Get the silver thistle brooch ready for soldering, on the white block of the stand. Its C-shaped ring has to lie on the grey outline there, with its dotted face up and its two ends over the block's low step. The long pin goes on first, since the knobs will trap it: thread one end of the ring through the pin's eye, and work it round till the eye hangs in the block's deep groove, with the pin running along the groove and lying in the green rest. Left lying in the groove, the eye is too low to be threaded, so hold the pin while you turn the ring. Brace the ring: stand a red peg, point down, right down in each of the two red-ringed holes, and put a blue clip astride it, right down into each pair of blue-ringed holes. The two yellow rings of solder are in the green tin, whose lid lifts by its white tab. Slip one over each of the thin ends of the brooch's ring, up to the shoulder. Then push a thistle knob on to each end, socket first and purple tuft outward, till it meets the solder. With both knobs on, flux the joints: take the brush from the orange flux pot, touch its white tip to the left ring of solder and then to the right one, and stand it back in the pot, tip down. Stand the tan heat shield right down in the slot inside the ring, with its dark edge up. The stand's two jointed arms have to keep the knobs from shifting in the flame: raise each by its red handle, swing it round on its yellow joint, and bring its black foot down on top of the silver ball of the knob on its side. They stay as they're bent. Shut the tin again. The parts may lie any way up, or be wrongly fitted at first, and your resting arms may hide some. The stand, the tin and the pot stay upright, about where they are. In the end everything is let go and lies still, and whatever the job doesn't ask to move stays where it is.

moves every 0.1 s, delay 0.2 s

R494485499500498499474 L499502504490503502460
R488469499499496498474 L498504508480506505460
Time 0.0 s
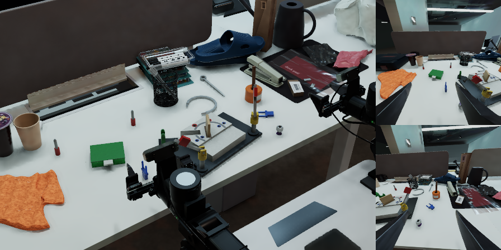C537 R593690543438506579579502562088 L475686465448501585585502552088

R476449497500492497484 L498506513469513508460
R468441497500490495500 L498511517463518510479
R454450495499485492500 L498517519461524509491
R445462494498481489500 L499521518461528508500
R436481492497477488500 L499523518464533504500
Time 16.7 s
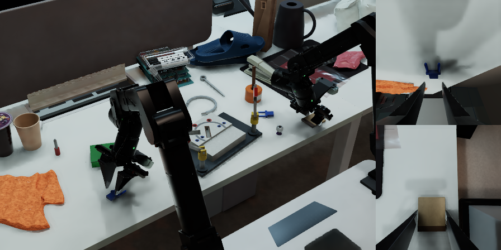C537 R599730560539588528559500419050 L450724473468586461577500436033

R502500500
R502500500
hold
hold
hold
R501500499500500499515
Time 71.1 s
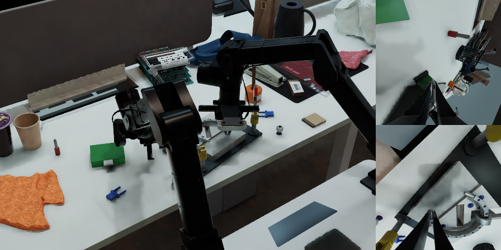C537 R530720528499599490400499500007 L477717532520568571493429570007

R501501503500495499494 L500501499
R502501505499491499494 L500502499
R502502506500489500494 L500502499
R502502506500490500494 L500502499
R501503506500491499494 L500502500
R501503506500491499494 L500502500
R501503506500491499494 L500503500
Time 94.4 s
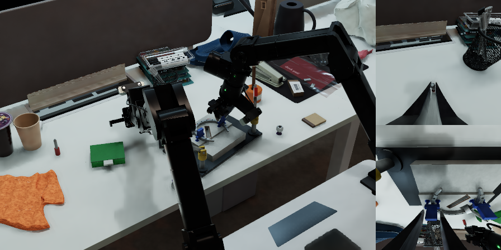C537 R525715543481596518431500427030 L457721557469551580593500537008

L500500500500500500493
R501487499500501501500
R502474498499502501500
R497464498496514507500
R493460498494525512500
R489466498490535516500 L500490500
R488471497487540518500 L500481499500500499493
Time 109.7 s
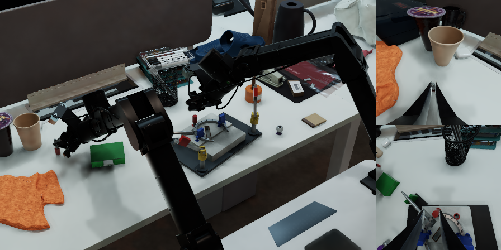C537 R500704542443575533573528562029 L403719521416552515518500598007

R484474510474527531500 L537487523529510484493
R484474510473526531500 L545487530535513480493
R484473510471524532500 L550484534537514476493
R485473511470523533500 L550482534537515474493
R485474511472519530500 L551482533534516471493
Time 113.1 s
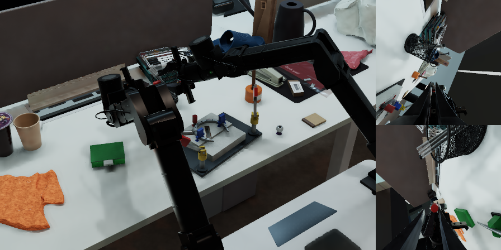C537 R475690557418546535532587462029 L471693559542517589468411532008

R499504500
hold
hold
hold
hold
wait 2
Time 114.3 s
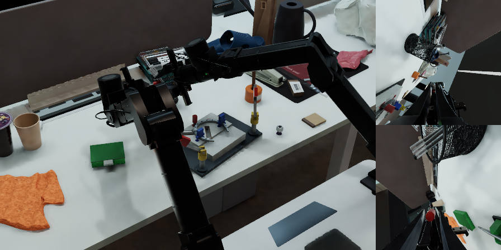C537 R474692557419547535533586461020 L471693559542517589468411532008

R500500500500500500494
R500500500500500500494
R500500500500500500494
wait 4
L500500500500500500515
L500500500500500500515
L500500500500500500512
hold
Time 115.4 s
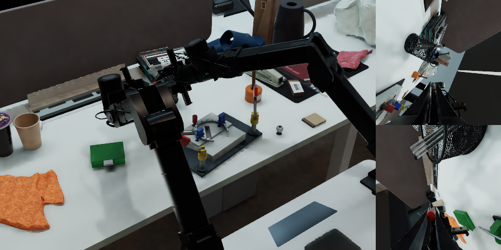C537 R474692557419547535533586461014 L471693559542517589468411532020

hold
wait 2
L495497488
L489494476500500501500
R506499501 L483486465503498515500
R513497502 L482479462507496528500
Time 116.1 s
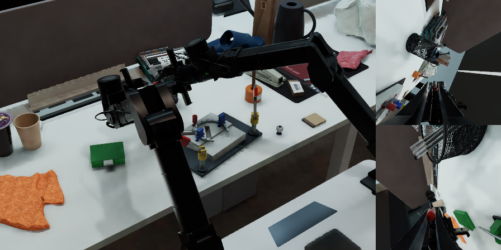C537 R474692557419547535533586461014 L470694555542518589468411533021

R520498500509495492490 L482489459508496540500
R523497498519490486490 L481504457507496547500
R529504493527482477490 L478519454504497550500
R534510492531479471490 L477522454502499552500
R537512491533475468490 L477525454499501553500
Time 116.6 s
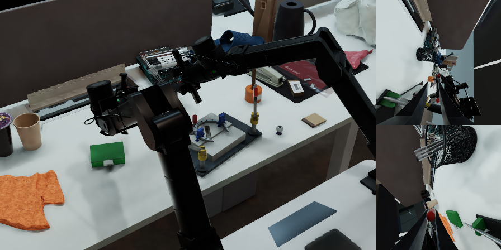C537 R482693555423554534550584480014 L462691535524528593521405523021

R538512492533473468490 L478529454497502553500
R538513491531471468490 L478535454494504552500
R538513491530470468490 L477538454491506552500
R538513490528468468490 L478543456489508550500
R538512490527466468490 L479548457488509548500
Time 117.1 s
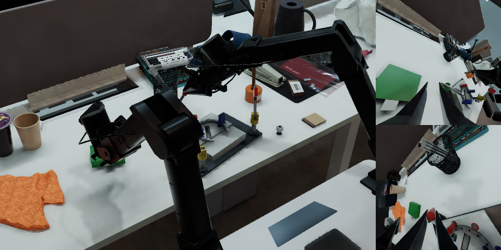C537 R499699550438571533577548542014 L453707513499543590582449525021

R534512491522469472490 L485544469490507536500
R530513492519472476490 L489538479492505525500
R519518495511482485490 L494520491496503513500
R510523498506491492490 L497508496498501506500
R504516500503497497490 L499501499
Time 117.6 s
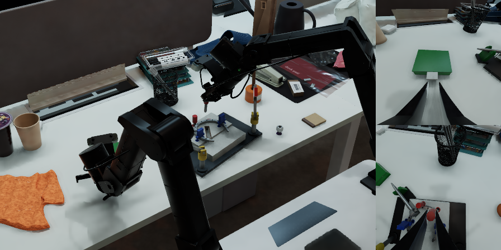C537 R514705546452582531558503582014 L446725500485552584598498519021

R501507501 L500502498
R500503502 L501503498
R501503501 L501503498
R501503501 L501502498
R501503501
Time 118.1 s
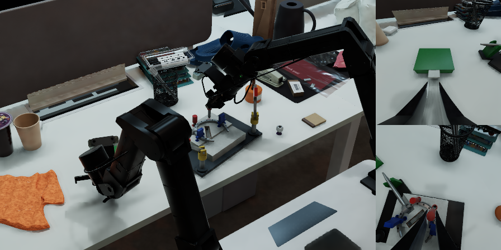C537 R514708546453582531555500583014 L446725499484551584598500519021

R501502500
R501502500
hold
hold
hold
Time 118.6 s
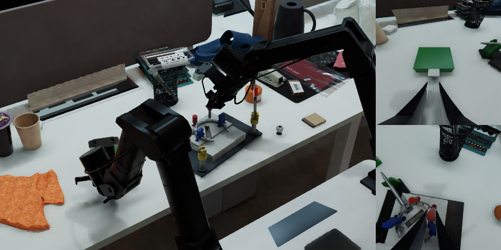C537 R515708546453583532555499583014 L446726499484552584598500519021

R500502500 L499505507500500500479
R500504501 L498510514500500500479
R500505501 L498509514500500499490
R500505501 L498504510
R500505500 L498501505
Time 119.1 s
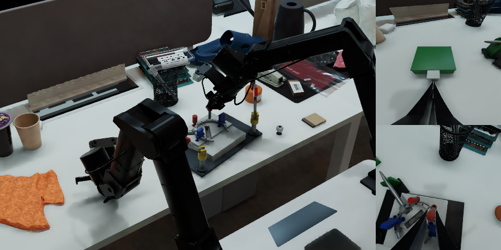C537 R515710546454583532555499583014 L446729502484553584598500519000

R500505500 L499501502
R499507501 L499493502498500499500
R500509501 L499487503496500499500
R500511500 L500481503494500499500
R500512500 L501480504493500499500
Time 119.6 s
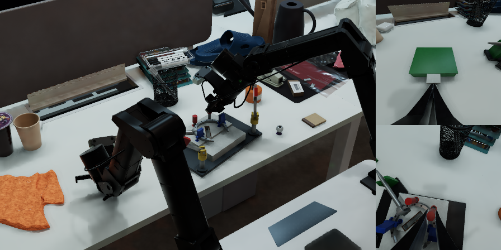C537 R514713546453582532555499583014 L445727503484554582598499520000

R500509500 L500474508489500498500
R500504500 L499468513486500497500
L499468519484500496500
L499474521482500495500
L499482525481499494500
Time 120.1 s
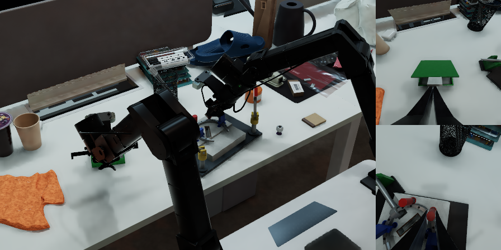C537 R514716546454582532555499583014 L443712510485566573598501520000

L499488526481499494500
L500494523483499495500
L500499518485499495500
L500503513488499496500
L500503511490499497500
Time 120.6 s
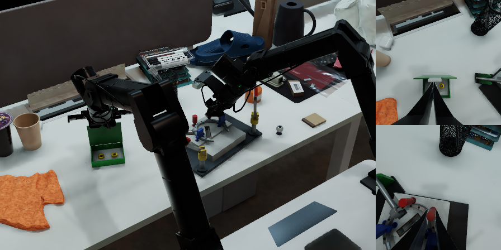C537 R514716546453582532555499583014 L441705524489583555598501519000

L501502505493499498500
L502502500496499498500
L502502498
hold
hold
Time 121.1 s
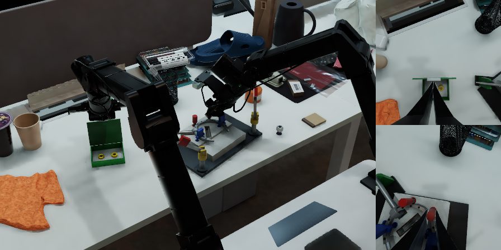C537 R514716546453582532555499583014 L440705527490587548598501519000

hold
hold
R501500500500500500518 L502491494500499499527
R501500500500500500518 L503481488500499499527
R504487498500500500515 L504481488501488491519
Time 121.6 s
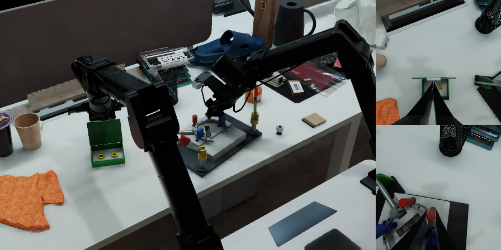C537 R514716546453583532555499583017 L441706526491588547598500520007

R506473496 L503487491502477483500
R520457492500500503500 L505498493501468475500
R531449487500499505500 L506502494501463472500
R545451485500498508500 L506506495500461471500
R553457484500498509500 L506506495499460471500
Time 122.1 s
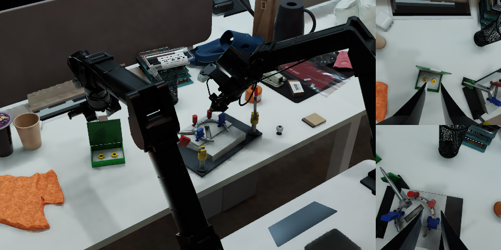C537 R521704543451582531555501584031 L442700523496589546582477552026

R560468486501497513500 L505507495498459471500
R563476487503495516500 L505508494497459471500
R564492491507494518500 L505510494496459471500
R562501495511493521500 L506510495496459471500
R554520499515492520500 L506512495495459472500
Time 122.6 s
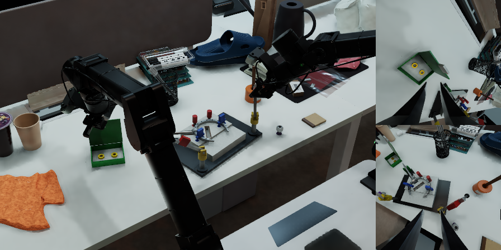C537 R552691537435569531551510585031 L443703521506590543520456588026

R546531502518491519500 L506512495494459472500
R526545507518492515500 L506515494493458472500
R509549511517493512500 L506517493492458472500
R499537512514495509500 L505517494491459473500
R495520513513496508500 L505517496491460474500
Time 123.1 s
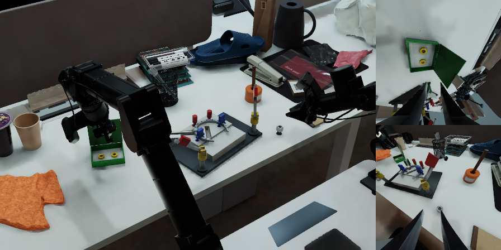C537 R573715538419548534542506591031 L444709519516589542448471580026

R493502510510497507500 L505515496492468479500
R496494505507499505500 L504512497494475484500
R497492502504499503500 L502507498497486491500
R499498500 L502503499499494495500
L502501499500498497500
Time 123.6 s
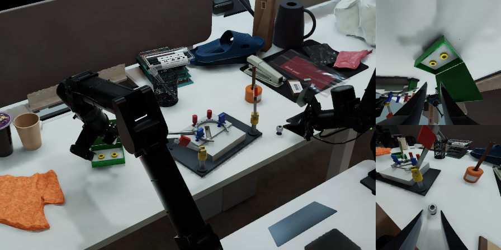C537 R571720541415538537539499592031 L445715517521589541413498550026

R499498500 L502501499
R499498500 L502502499
L502502499
hold
hold
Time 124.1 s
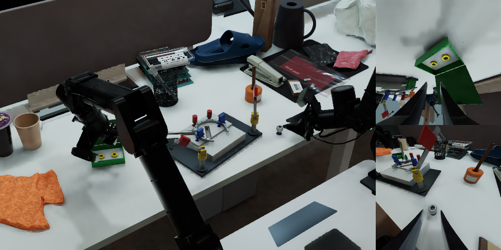C537 R571720541415538536539499592031 L445716517522588541412499548026

hold
R499499499500503500500 L501509501
R499499499500507500500 L501518502
R497506503500507500500 L501523503
R495513506499505500500 L500523504
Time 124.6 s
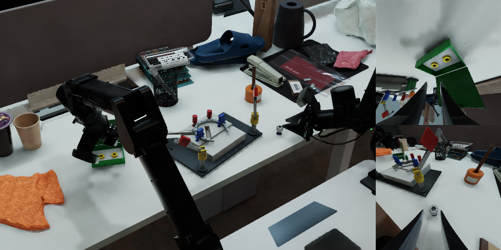C537 R571720540416538538540498592031 L445719517523588541412501548026

R492515507 L499521505
R491512508 L500522505
R494506506 L501513503
R498500504 L500504502
R500499502
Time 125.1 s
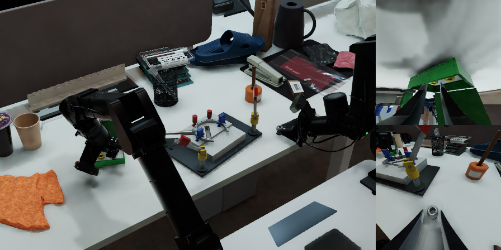C537 R567726542417539540543498590031 L445729518523588541412501548026

hold
hold
hold
hold
hold
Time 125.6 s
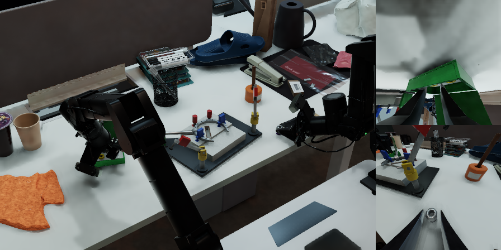C537 R567726543417538541544498590031 L445729518523588542412500548026

hold
R501500500500500500479 L500500500499500501483
R501500500500500500479 L500500500499500501483
R500500500500500500488 L499501500499500501491
R500500500500500500492 L499500499499500500493
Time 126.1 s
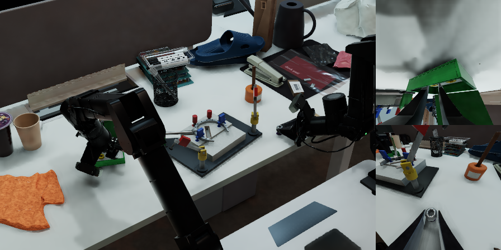C537 R567726543417538541544498590020 L446729518523588541412500548017

R500500500500500500492 L499500499500500500493
R500500500500500500491 L501501499500500499492
hold
hold
hold
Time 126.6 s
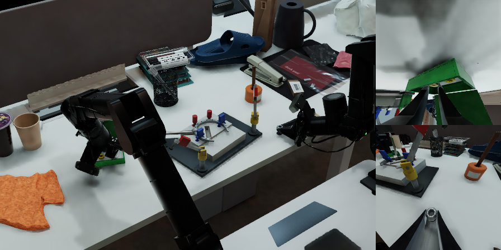C537 R567726543417538542544498590020 L445729518522589541412500548017

hold
L501490500
L501480500
L505467501501504504490
L509458502502509508490
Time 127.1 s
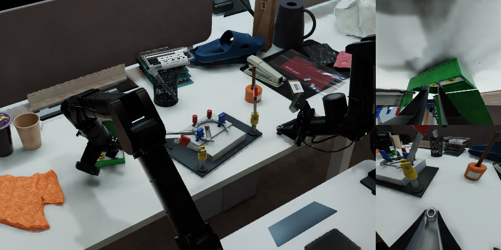C537 R567726543417538542544498590020 L446727518523589540412501548017

L521449504504520517490
L531447504505529524490
L538454504506536529490
L538463504506538531490
L536472505506538532490
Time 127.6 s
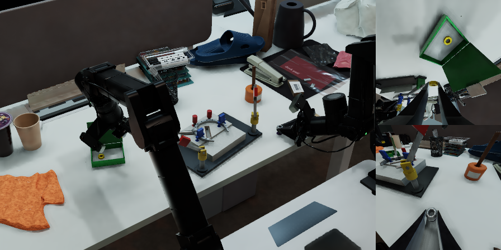C537 R567726543417538542544498590020 L458706519513591539435478573017

L536474508506538533490
L537478509507537534490
L537480509507537534490
L537482510508536535490
L538483511508536536490
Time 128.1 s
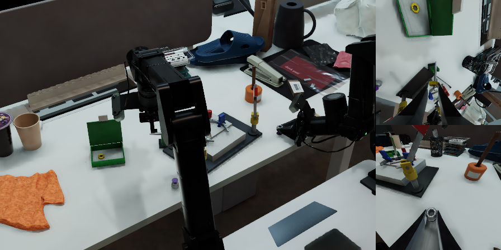C537 R567726543417538542544498590020 L479697521494590543504457590017

L540486512508535537490
L540488513508534537490
L541492513509532538490
L543494513510531539490
L546499514510530540490
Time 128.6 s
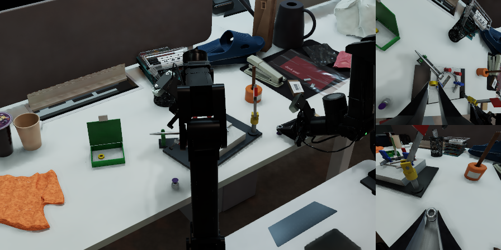C537 R567726543417538542544498590020 L502696523478578558572473564017

L548503515511528540490
L548516515511524539490
L547528514510522538490
L533531512509514527490
L519527511508508517490
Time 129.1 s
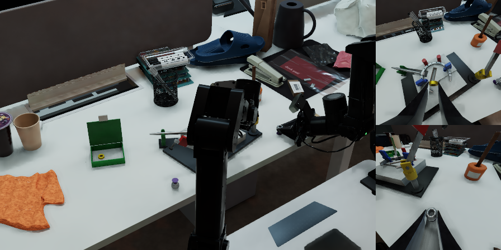C537 R567726543417538542544498590020 L526709526470556577595522522017

L505519511507502507490
L501516509506500503490
L500504509505499500490
L499499508503499500490
L499499505
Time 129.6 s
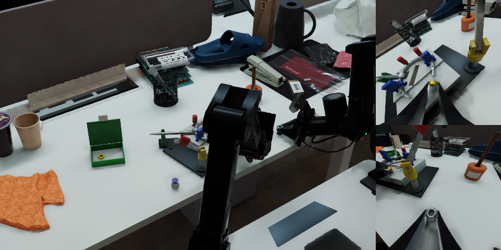C537 R567726543417538542544498590020 L531720529468546583593534517017

L499499503
L500499502
L500500502
L500499502
L500499502
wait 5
L500498501
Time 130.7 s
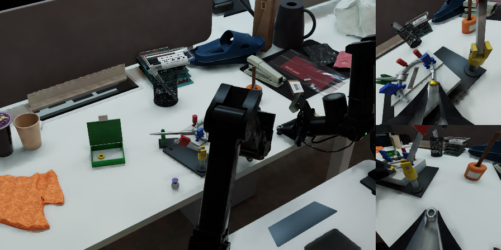C537 R567726543417538542544498590020 L531720530468546583592534517017

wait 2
L499499501
L499499502
L499499503
L499499503
L499499502
L500499502
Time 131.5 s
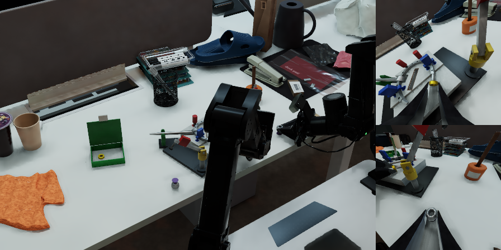C537 R567726543417538542544498590020 L530720531468546583592534517017

L500499503
L499499503
L499500505
L499500506
L499499507
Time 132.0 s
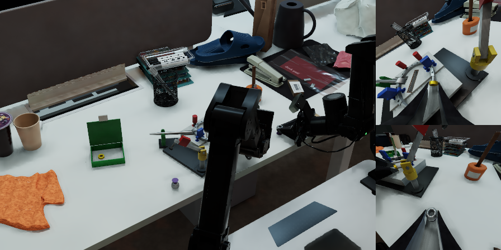C537 R567726543417538542544498590020 L530720533468546583592534517017

L499499507
L499500504
hold
hold
hold
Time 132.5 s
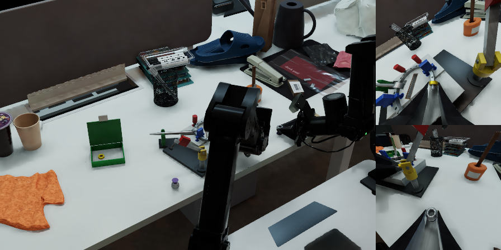C537 R567726543417538542544498590020 L529720535468546583592534517017

R500492500 L500499500500500499514
R500485500 L500499500500500499510
R503488501488504498490 L500500500500500500507
R506496502476508495490
R510503504463514493490 L499486500500499499500
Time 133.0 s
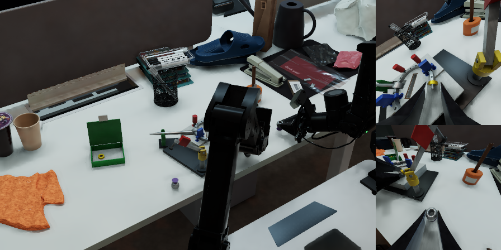C537 R567720543417537542545500589020 L530720535468546583593534516027

R514508503456518491490 L498473500501498498500
R516508503453521491490 L485459498503492488500
R516508501454523491490 L473455494503486478500
R515507500455525490490 L461454491504479469500
R515507501457526489490 L459456489504475464500
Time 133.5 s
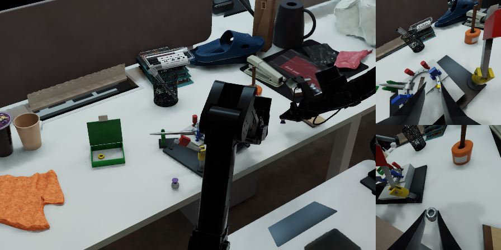C537 R571718547432567531568542560020 L525707535467548582594522525027

R516508501458528488490 L459463487504473463500
R516508500460529488490 L459469486504473463500
R516509500461530486490 L460476486505472463500
R515508500462530485490 L460479486506470464500
R515509499463531483490 L462484487506469465500
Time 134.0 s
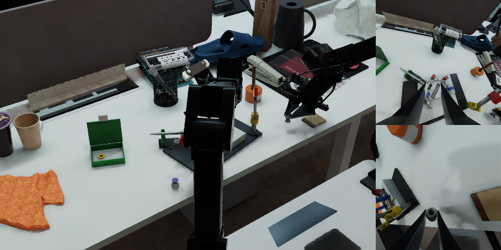C537 R575720550454589505588546495020 L504687531465560572573469561027

R516510498464531482490 L462487487507469465500
R515510497469528482490 L463493488507468466500
R514509497473524484490 L463496488507467466500
R510511496483515489490 L464502489507467467500
R507515494491507494490 L464508489507466468500
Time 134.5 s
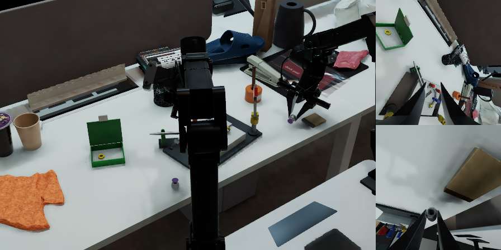C537 R580725553472593476581509442020 L484680527465570562509437577027

R504509495496502497490 L465513489507465469500
R503503496 L466515490507465470500
R502500497 L466520490508465470500
R502500497 L465523491508464471500
R502500497 L466527491508463471500
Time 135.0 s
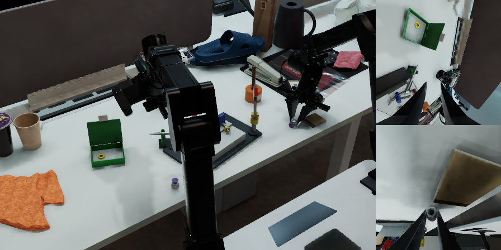C537 R581729553475593472577502437020 L465685522469579553441440554027

R502500497 L467529492507463472500
R502500497 L467533492508462472500
R502500498 L467536492508462473500
R502500498 L467540493508462474500
R502500498 L468542494507463475500
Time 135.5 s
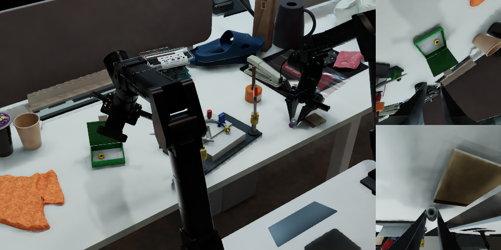C537 R581729552475593471577501437020 L446700516474585545404471500027

L476535496506470480500
L482525498505477485500
L492511501504488491500
L499504501502495495500
L502500501
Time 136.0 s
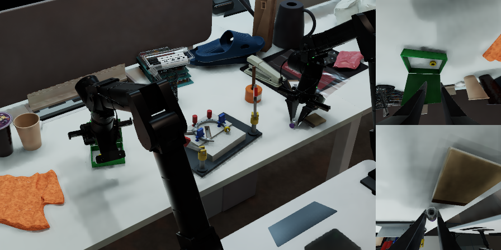C537 R581729552476592471577500437020 L435715513479589541409498458027

L503500501
L503500501
L502500500
hold
L502501500
